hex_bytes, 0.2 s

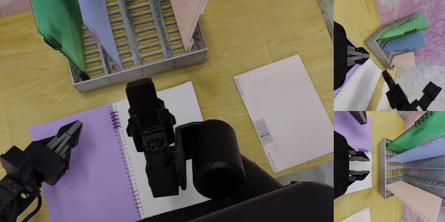R -45 710 159, -17 75 64, 96 0 27, 31. L -196 723 112, 52 37 77, 83 0 -55, 0. Camera 839, 0 98 21, 100 0 0

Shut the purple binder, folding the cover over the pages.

7996CD8188137C97D5B337837126FE8377F67EBFFF
